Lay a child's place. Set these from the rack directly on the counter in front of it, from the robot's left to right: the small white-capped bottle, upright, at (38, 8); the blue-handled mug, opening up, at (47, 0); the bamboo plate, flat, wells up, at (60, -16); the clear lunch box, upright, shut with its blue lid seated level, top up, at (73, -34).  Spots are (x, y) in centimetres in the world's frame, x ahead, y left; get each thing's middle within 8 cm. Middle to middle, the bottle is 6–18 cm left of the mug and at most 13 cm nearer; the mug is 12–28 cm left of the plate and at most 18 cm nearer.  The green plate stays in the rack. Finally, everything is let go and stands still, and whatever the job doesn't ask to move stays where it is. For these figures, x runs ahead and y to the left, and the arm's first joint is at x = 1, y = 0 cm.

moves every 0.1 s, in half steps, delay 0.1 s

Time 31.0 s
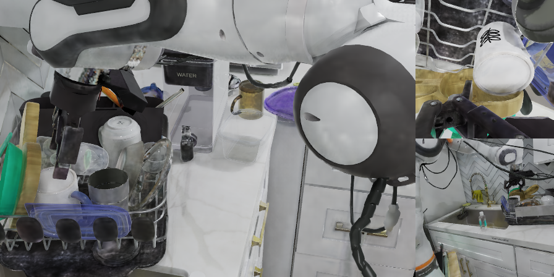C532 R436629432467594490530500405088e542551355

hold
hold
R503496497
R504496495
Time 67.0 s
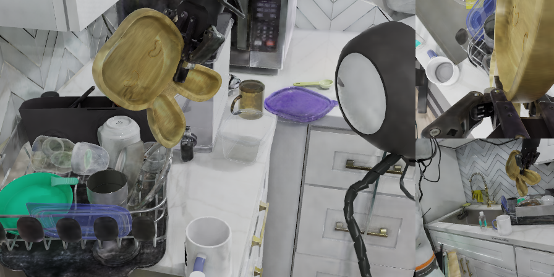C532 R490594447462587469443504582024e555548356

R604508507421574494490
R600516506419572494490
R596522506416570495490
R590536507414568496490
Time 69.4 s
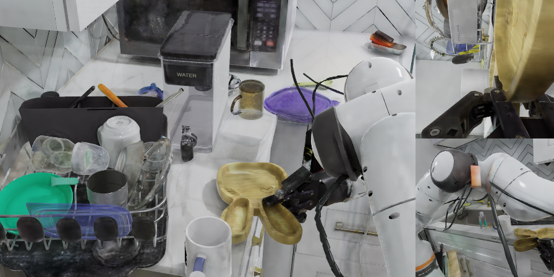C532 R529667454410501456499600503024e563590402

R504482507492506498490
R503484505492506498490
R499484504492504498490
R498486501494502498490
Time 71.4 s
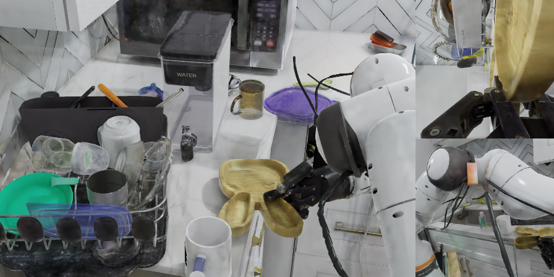C532 R529664455409500458500600499024e564589402

R483530495497500497490
R481534495495500496490
R485532496
R490528497
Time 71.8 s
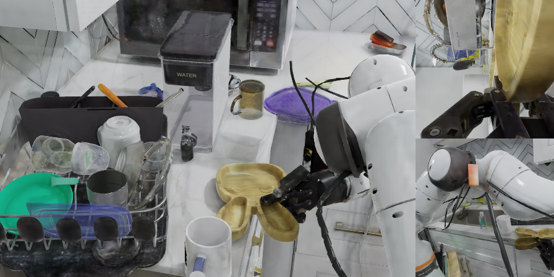C532 R527667455409501459501600499024e564589402

R496520501498500499514
R499516502
R499514502
R499514502498500499494
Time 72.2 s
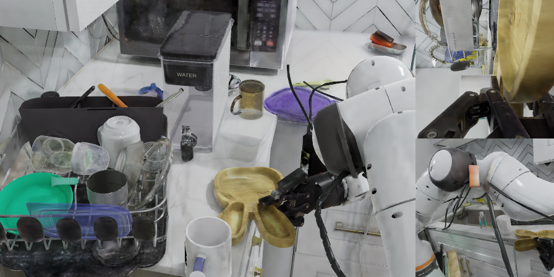C532 R527668454409501459502600498039e563589402

R499514502498500499488
R499514502498500499491
R499512502
R501508504
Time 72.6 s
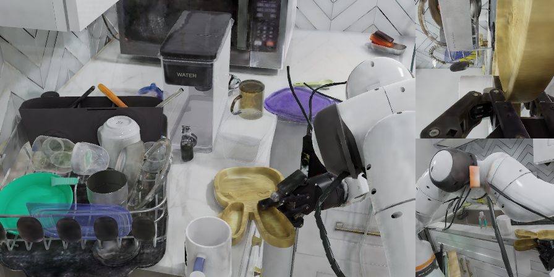C532 R527669454408500460502600497026e563589402

R501504502
R501504502
R502504501
R502504501
R502502501
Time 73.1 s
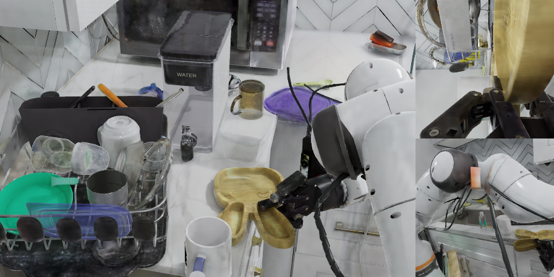C532 R526670454408501460502600497026e563590402

R502502501500498500518
R502502501500498500518
R502502501500498500515
R502498499500498500506
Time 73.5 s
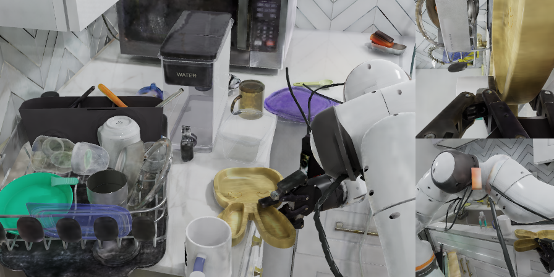C532 R526670455409501459502600498044e563591403

R502496499
R502496499
hold
hold
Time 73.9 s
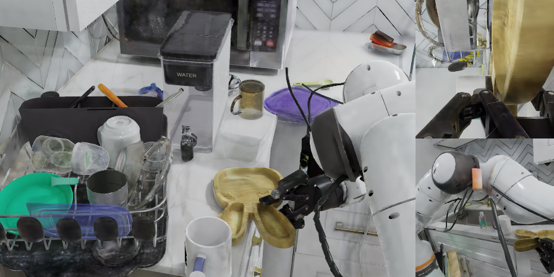C532 R527670455409501459502600498045e563591403

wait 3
R512498495
R523498492
R543498489
R556498487
R556492487
R547484488
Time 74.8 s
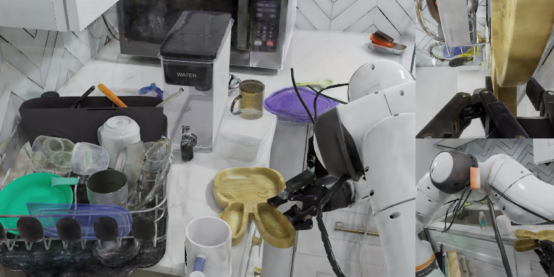C532 R533670453409501459503600496045e564591403

R527476493
R510466494
R490464497
R480464498
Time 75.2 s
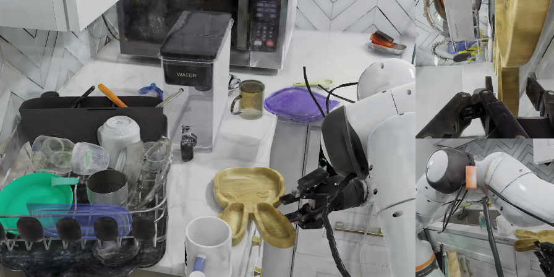C532 R536667453409500459502600496045e566590403

R468472501
R458480503
R451488505
R445492509
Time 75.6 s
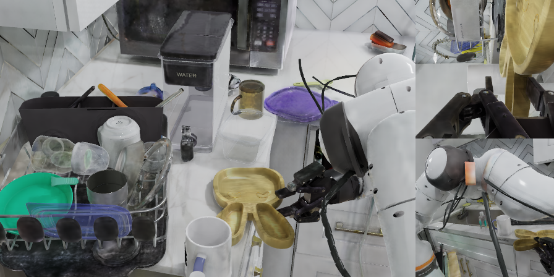C532 R533664453410500457502600497045e565589402

R444494515500506500500
R443494517501508498500
R447494518501508498500
R451494517501508498500
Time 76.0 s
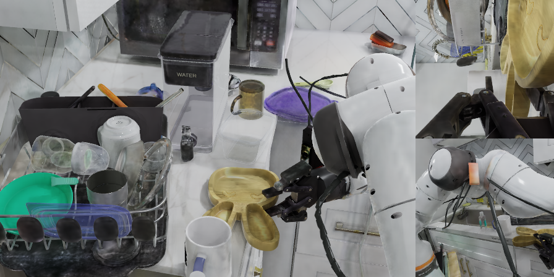C532 R526664454410500456502600497045e562588402

R463492514501508498500
R476492512501508498500
R482492512501508498500
R487494511501508498500
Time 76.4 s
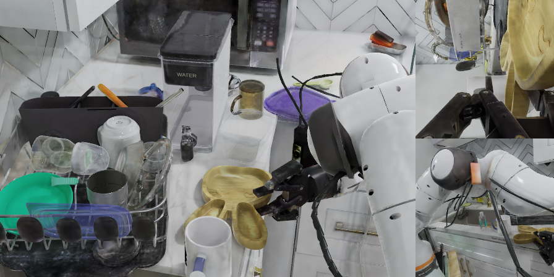C532 R523664454410500455502600497045e561588401

R487494511501508498500
R487494511501508498500
R489492509500508500500
R490494506502508501500
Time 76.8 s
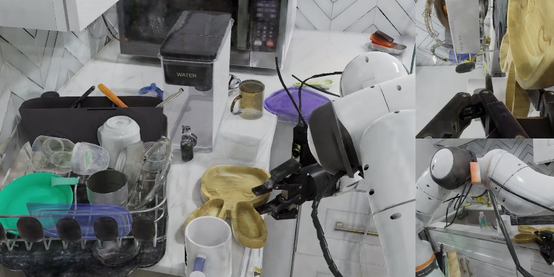C532 R522664456410501457503600497045e561587401

R494498500
hold
R503500497
R505500497
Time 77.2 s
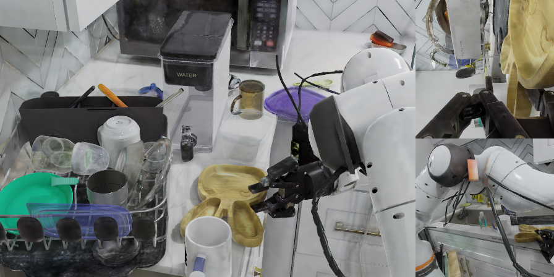C532 R521664456409501459503600497045e561586400

R504500499
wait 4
R510486503
R517474507
R525448507508494502500
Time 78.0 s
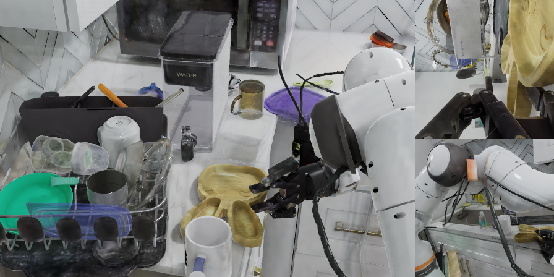C532 R522663456408501460502600498045e562585400

R533426509512488503500
R522412496532474505500
R511412484551460504500
R495414474567450506500
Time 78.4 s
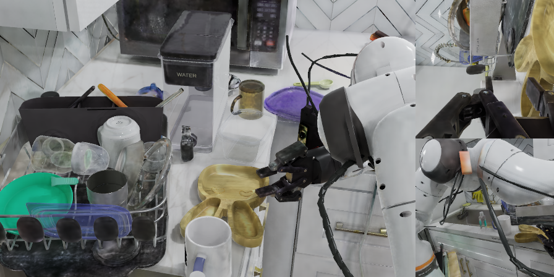C532 R525651457411503455499599511045e563581397

R484418468577444507500
R477420464581440508500
R475424464581440506500
R475428462581438508500
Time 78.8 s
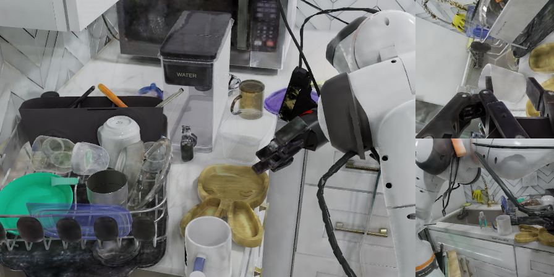C532 R522638453424521438486587547045e561574392

R475432464578438510500
R473440463578438510500
R469446462576436511500
R464452459571434512500
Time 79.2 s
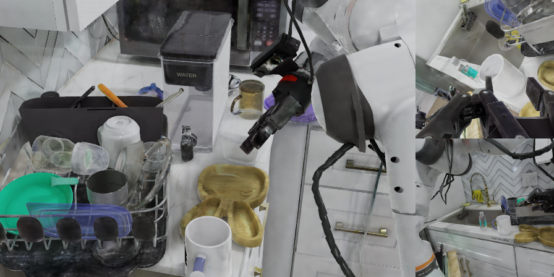C532 R518627448440541431465564568045e558566385

R461456456570430511500
R456462450566428510500
R453466447563424512500
R449472440559422511500
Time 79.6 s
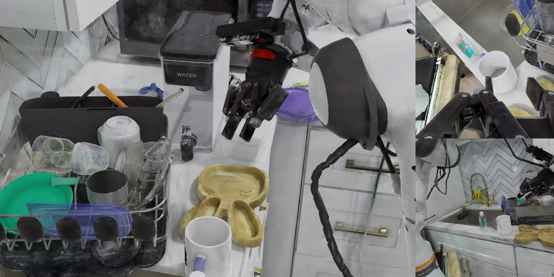C532 R510618441464565433433532567045e554557373

R448478433555420511500
R447482431553418511500
R445484428551416510500
R444486428552414508500
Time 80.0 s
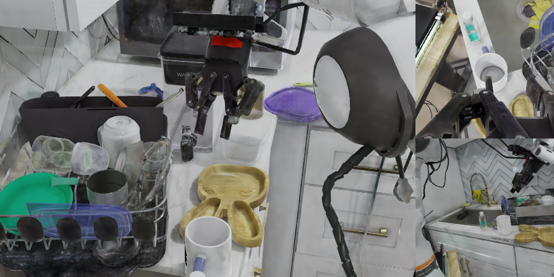C532 R501613433483580442411513544045e553551362

R440488427552412508500
R436490432550410508500
R433494435548410507500
R431498443543410504500
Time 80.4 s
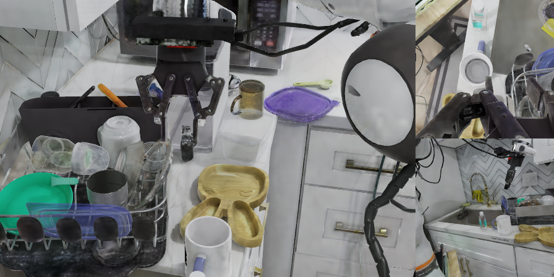C532 R486609421502594466400501496045e554546349

R427502448541410501500
R421508457536412498500
R417510464535412495500
R408514472531412492494
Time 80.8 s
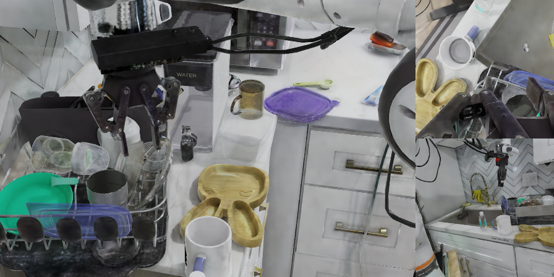C532 R472608412511599489412505453045e555544341

R403516477530412490494
R393518480531410486493
R384520484530408483500
R375524485530408482495
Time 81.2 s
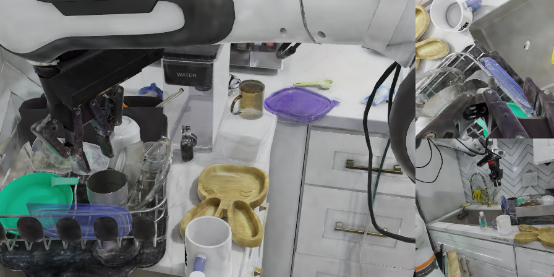C532 R457608405515598512442519421036e551544339

R368522488530408482500
R370524496528416483495
R376528504525422484500
R401548528516446488500
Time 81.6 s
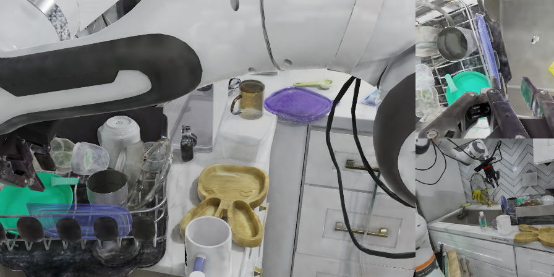C532 R439611400511594534484535408030e545546338

R420566546511464491500
R445566553507482491500
R460556553504490493500
R471536542502496494500
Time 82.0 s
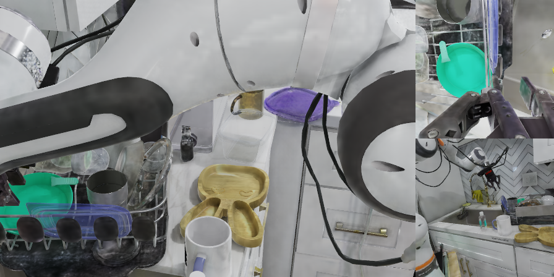C532 R430620402508592539497539408030e540548340

R480518534
R485506529
R487504525
R489504524
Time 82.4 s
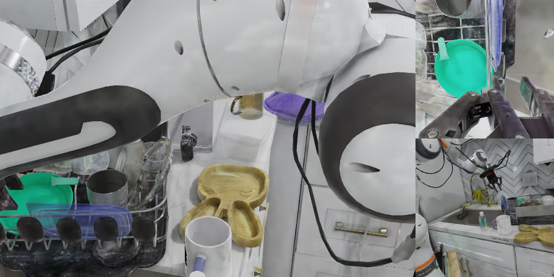C532 R429621404508592539498539408030e538549342

R491508524
R492508521
R492508512
R495504505
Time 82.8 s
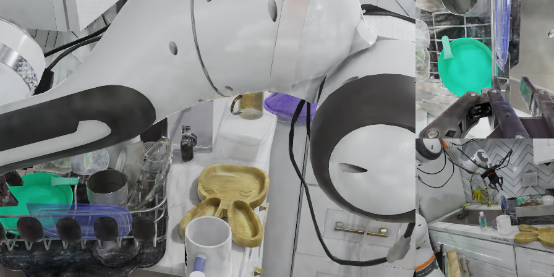C532 R428622407509592539499540408030e536550342

hold
R502496494
R506494493
R507496496
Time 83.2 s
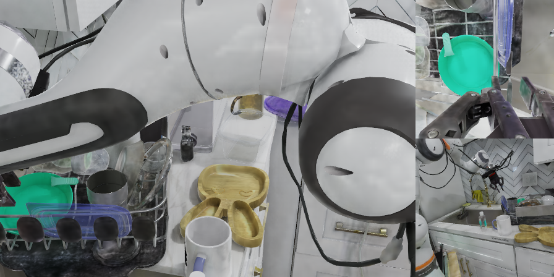C532 R427622407509591539499540408030e535551343

R507498498
R506500500
R506498500
R504498499
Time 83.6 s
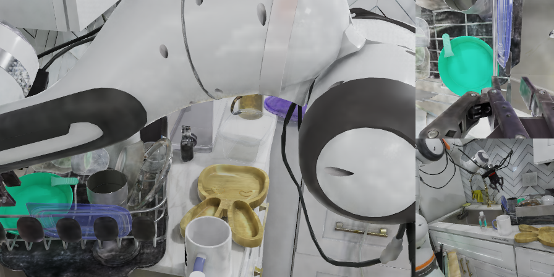C532 R427622407509591539499540408030e535551343

R505498497
R503498497
R508508502
R510518507
R513532514
R514542516
R508544517
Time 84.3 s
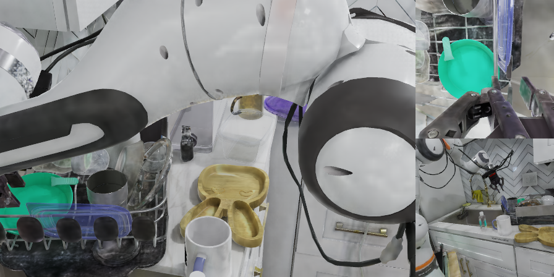C532 R429624408511591539499540408030e535551343

R503542518
R499536516500498506500
R498532516500498506500
R497524512500498506500
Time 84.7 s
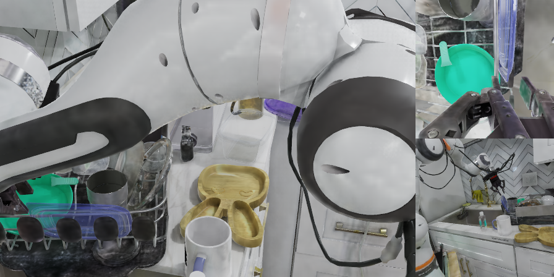C532 R430629410511591539499540408030e535551343

R495518509
R494514507
R495512505
R495510505501498504470
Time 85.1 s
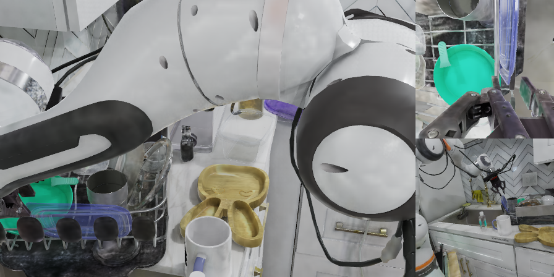C532 R430630410511591539499539408030e535551344

R495510505501498504470
R496508505501500504474
R498506501499500502484
R500502500499500502493
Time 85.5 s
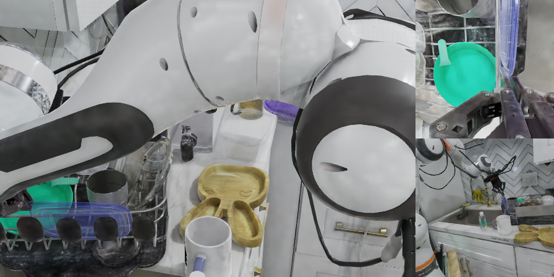C532 R430631411509591540500540408002e535551344

hold
hold
hold
hold
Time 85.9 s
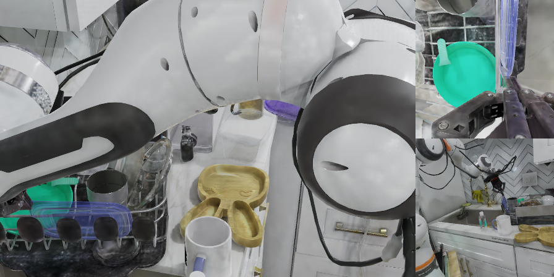C532 R429631411509592539500540408002e535551344

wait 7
R502486494
R501472488
R505444476
R508420465
R518392453
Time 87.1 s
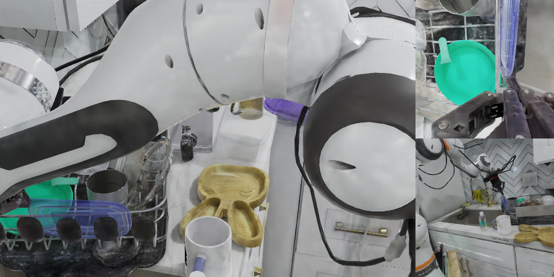C532 R430627409507591540499540408002e538549342

R522376444
R526368437
R529368433
R544386463489504503498
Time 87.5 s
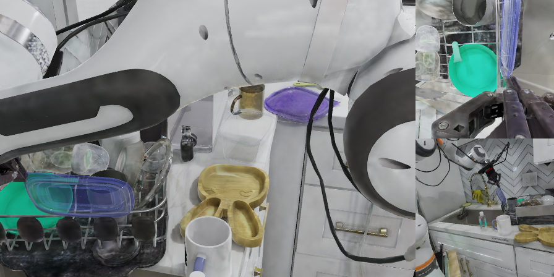C532 R434608403507591542497542409002e544546339

R559406492485506508498
R582430540479510517498
R603448577475514522498
R620460598471514527498
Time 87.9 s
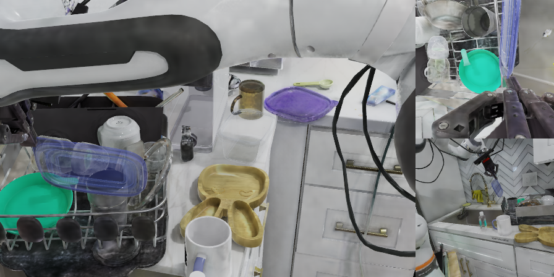C532 R444594407502594535487535407002e552544336

R620466605472514532498
R619468600474514534498
R614468595473514536498
R609468593475514537498
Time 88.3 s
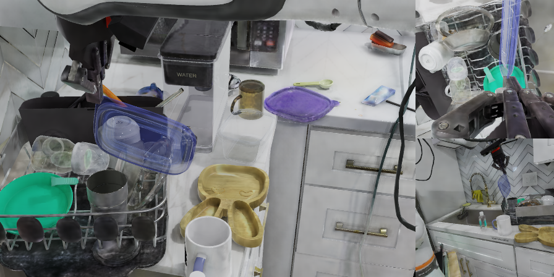C532 R464589426490597523471519406002e562542335

R604466594475514537498
R599470599475514538498
R594476602475514538498
R590482609474514540498
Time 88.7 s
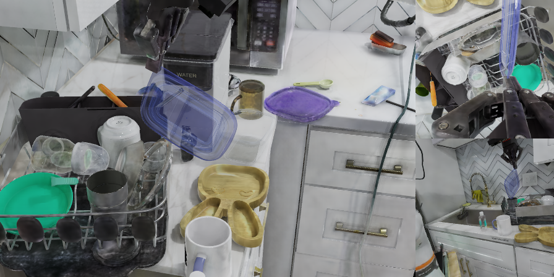C532 R484585442473595513457500410002e568542336

R586486614474516540498
R582496623474516540498
R578504628473516538498
R572514633472516540498
